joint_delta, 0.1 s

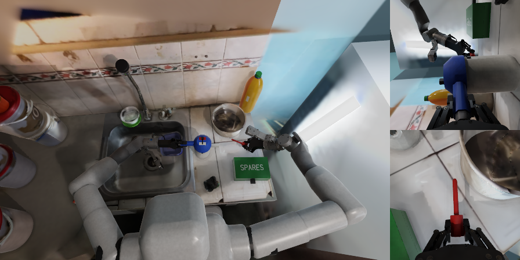R joints -71 102 45 -88 54 6 44, 444 -334 209, 35 54 -77, 88 -47 7, 19. L joints -72 36 104 -64 48 -52 51, 445 -8 280, -9 -100 0, 0 0 -100, 24. Camera 42 -45 1238, 45 -2 -89, -8 -100 -2

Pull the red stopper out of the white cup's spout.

R478522515526541518523481 L500500500500500500500476
